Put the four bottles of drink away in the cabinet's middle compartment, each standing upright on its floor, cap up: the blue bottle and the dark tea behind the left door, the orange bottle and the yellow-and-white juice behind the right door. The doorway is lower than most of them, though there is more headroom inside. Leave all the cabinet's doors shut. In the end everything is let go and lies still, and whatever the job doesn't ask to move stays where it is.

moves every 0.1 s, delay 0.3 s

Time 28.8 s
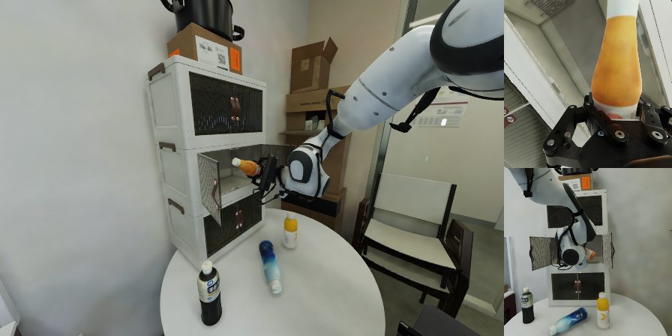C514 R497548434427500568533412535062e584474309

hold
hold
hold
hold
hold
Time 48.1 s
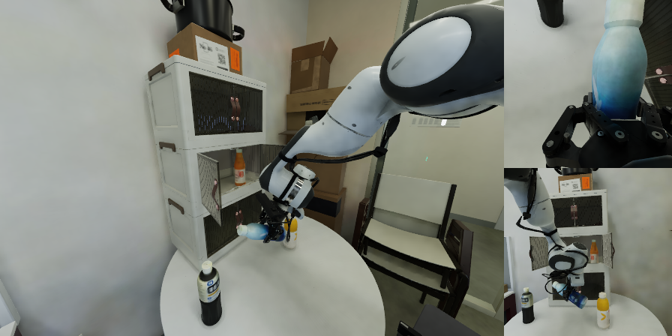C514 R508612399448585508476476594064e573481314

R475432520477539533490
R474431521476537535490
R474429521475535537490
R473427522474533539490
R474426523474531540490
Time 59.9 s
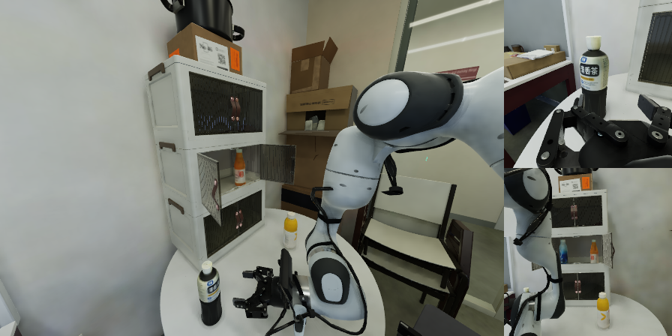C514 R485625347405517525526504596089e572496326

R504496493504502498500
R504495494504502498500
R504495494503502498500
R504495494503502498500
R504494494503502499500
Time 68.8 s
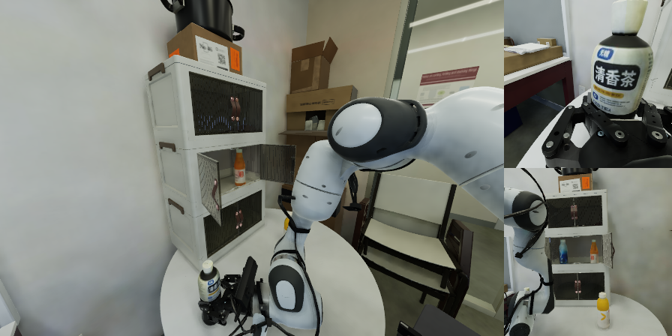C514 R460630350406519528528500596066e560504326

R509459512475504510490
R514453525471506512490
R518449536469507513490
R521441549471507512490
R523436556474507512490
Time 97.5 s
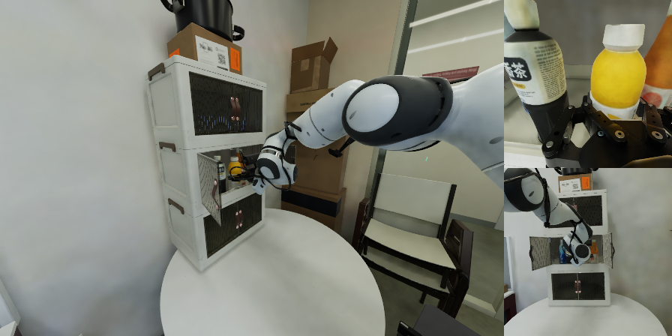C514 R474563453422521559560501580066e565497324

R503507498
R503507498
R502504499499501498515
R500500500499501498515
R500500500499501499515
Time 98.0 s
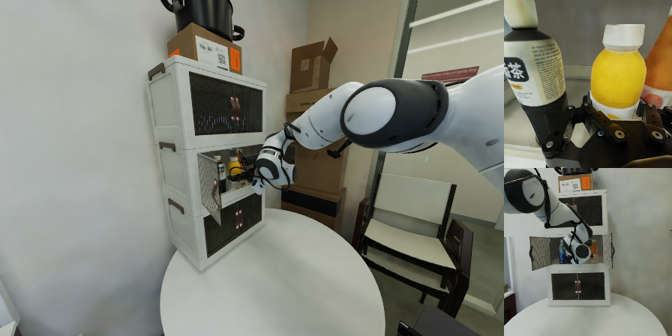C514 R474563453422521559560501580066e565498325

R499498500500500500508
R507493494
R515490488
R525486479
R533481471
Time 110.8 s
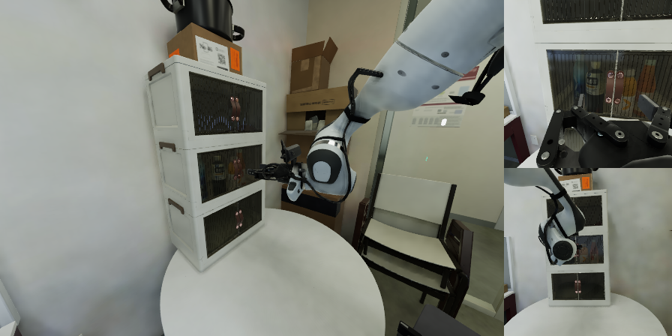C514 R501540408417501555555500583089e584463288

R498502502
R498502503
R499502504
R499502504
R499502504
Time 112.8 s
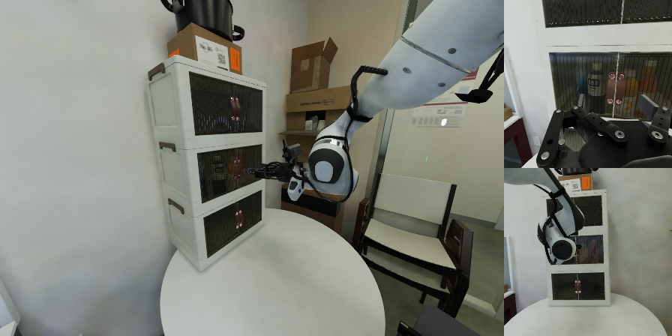C514 R500540407416500555555501584089e584463287

hold
hold
hold
hold
hold
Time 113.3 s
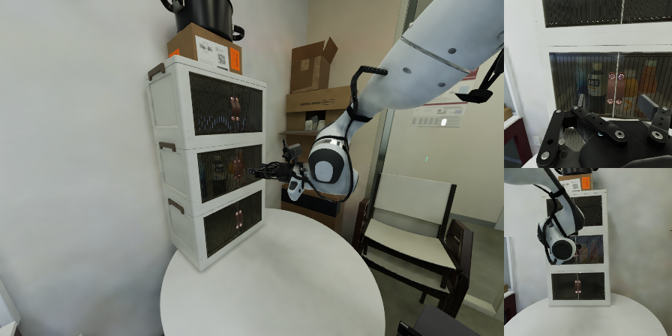C514 R500540407416500555555501584089e584463287

done
